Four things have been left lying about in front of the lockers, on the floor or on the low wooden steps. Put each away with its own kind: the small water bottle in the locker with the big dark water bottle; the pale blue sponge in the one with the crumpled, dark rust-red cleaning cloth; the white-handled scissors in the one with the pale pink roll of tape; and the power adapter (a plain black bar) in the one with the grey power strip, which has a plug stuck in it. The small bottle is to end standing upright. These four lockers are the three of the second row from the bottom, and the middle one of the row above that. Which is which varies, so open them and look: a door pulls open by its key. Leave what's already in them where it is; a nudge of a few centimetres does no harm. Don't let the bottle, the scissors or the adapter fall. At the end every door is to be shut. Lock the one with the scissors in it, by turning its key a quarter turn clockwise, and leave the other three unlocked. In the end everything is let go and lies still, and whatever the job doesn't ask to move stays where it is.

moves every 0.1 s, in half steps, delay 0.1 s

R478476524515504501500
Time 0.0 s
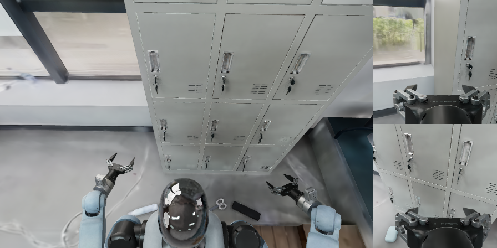C556 R616768349471557577593498536104e604743207 L420769383527529592596498472104e406777228

R456452550530506503500
R436438561537504505500e478534497
R434436562538504506500e485522499
R433440560535506505500
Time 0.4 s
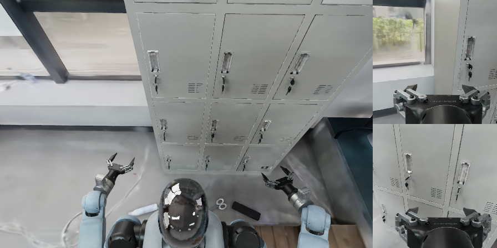C556 R607757360475536590595492530104e601750208 L420769383527529592596498472104e406777228

R431436565535506505500
R427428566535502505500
R429426566535502505500e518542542
R431426565533502504500e530538551
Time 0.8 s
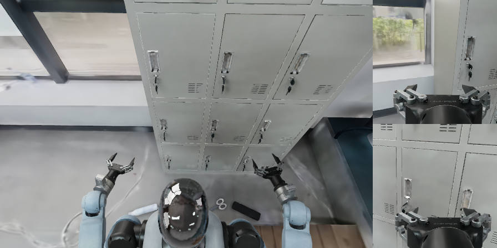C556 R596743374479511597597489522104e602759214 L420769383527529592596498472104e406777228

R428428564531502505500
R432422561531502505500
R430420557529502505500
R433416554527502504500
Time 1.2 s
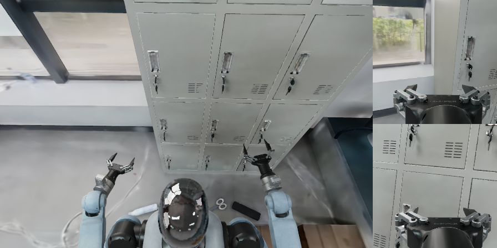C556 R584729387483490598598488516104e610765229 L420769383527529592596498472104e406777228

R431414552526500502500
R432412548524502503500
R435412545522502503500
R432408537521502501500
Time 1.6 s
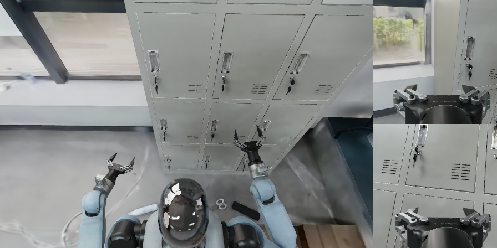C556 R570709398487472595599488510104e620768256 L420769383527529592596498472104e406777228

R434408536521504499500
R435408534519504500500
R435404532519504500500
R436402530519506500500
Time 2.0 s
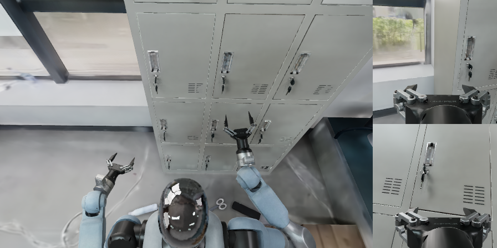C556 R559694404490461592599487505104e620770281 L420769383527529592596498472104e406777228

R435404528517506501500
R437402527516506503500
R437404527516506503500
R461442517509504501500e466480583
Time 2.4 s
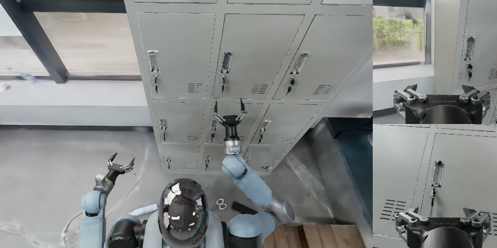C556 R547675410496451587599488498104e611773307 L420769383527529592596498472104e406777228

R487482506e500482525
hold
hold
hold
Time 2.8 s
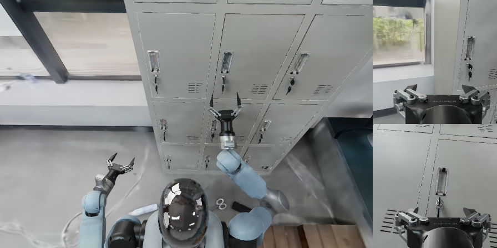C556 R545672410496450587599488497104e607770317 L420769383527529592596498472104e406777228

R502486520e497490516
R504462556e485476545
R504456564e482474552
R504476537e489486529
R499494511
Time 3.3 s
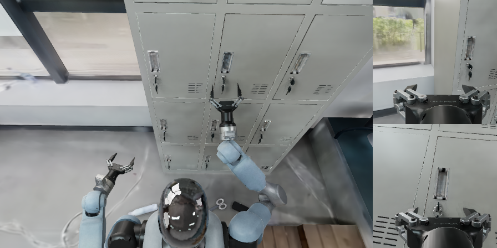C556 R546666419497450586599488497104e605767322 L420769383527529592596498472104e406777228

hold
hold
hold
R499500503500498500460
R500500500500498500460
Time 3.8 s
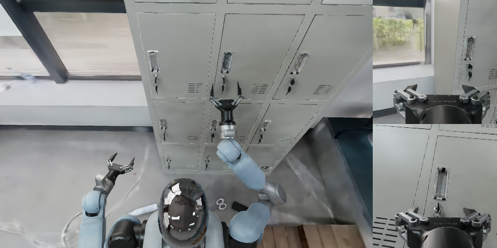C556 R545666420496450586599488498095e605767323 L420769383527529592596498472104e406777228

R503500501500500500460
R502502499500500500460
R500502500500500500460
R500502500500500500460
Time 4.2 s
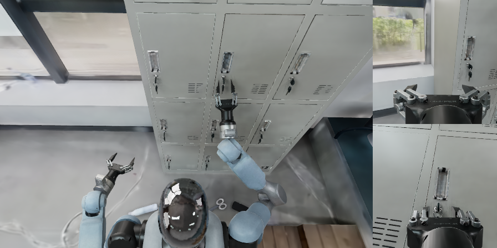C556 R545666420496450587599488498035e605767323 L420769383527529592596498472104e406777228

R500500500500500500465
R500500500500500500478
R506500500500502500492
R509500501
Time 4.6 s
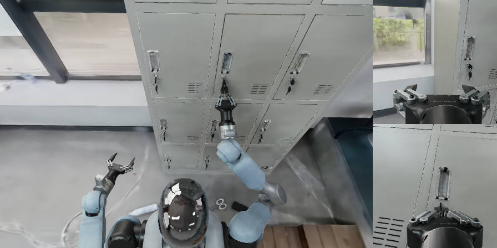C556 R544666419495450586599488499005e605767323 L420769383527529592596498472104e406777228

R509500501
R509500503
R510500491500496500496
R512500479500490500496
R514500472500488500496
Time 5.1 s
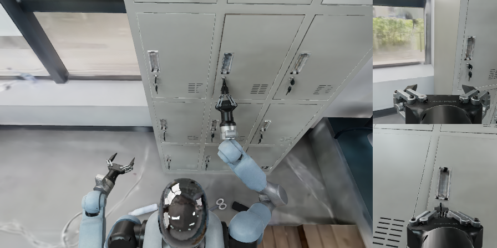C556 R544666417491450586599487503005e608766320 L420769383527529592596498472104e406777228

R514500472500490500496e549478458
R514500472500490500496e553472457
R513500483500494500496
R513500483500494500496
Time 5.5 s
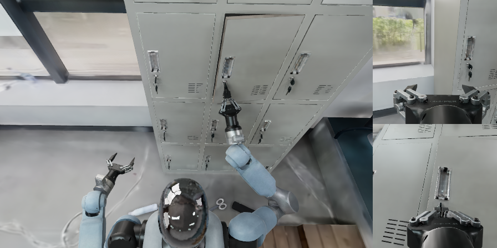C556 R545666412483450585598487512005e616763312 L420769383527529592596498472104e406777228

R516500478500490500496
R517500475500488500496e538482450
R517500475500488500496e536482448
R517500475500490500496
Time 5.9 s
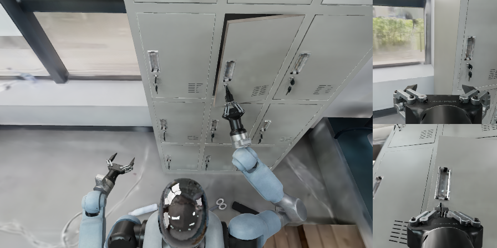C556 R546666406475450583597487522005e622761303 L420769383527529592596498472104e406777228

R516500484498494501496
R516500486498492501496
R519500481500490500496
R520500479500490500496
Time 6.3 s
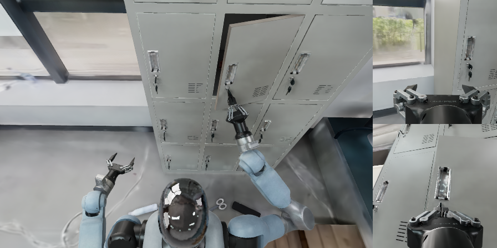C556 R548666402468450581595488530005e626759295 L420769383527529592596498472104e406777228

R522500478500490500496
R522500476500488500496
R516500486500492500496
R519500487500494500496
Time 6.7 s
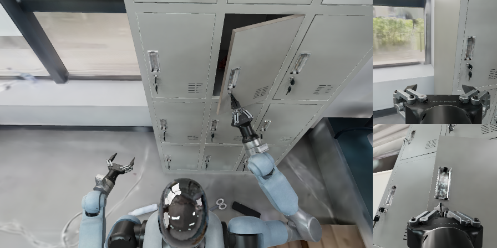C556 R550666397461450577592487538004e629759285 L420769383527529592596498472104e406777228

R522500482501490502496
R523500480501488502496
R525500481500488500496
R525500479498488501496
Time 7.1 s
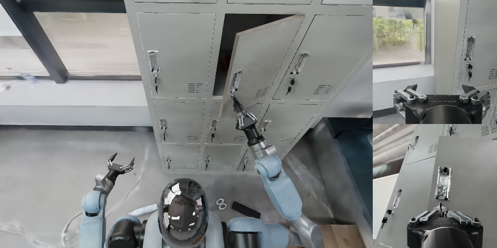C556 R553666392453450573587487548005e628761279 L420769383527529592596498472104e406777228

R520500489499494503496
R520498489501494502496
R524500484500488500496
R527500480500486500496
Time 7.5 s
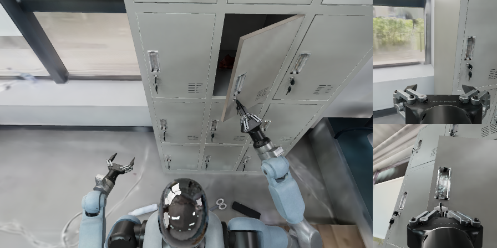C556 R555666389448450569583487554005e627763276 L420769383527529592596498472104e406777228

R528498482501488502496
R528498482499488503496
R522500489499494503496
R524498490501494502496
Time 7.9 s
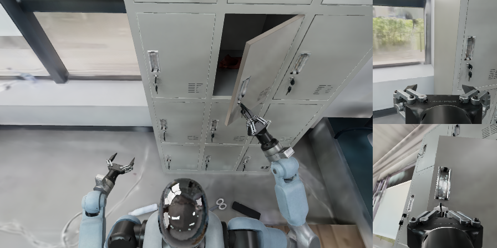C556 R558666385442450565578487561004e626765273 L420769383527529592596498472104e406777228

R527498487500488500496
R530500484500486500496
R530498484501488502496
R531498486499488503496
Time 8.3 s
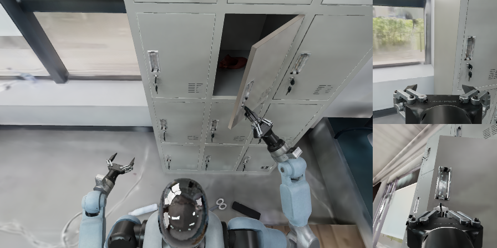C556 R562666381436450558572487568005e625766272 L420769383527529592596498472104e406777228

R525500492499492503496
R525498492501494502496
R528498489501490502496
R534500487500488500496
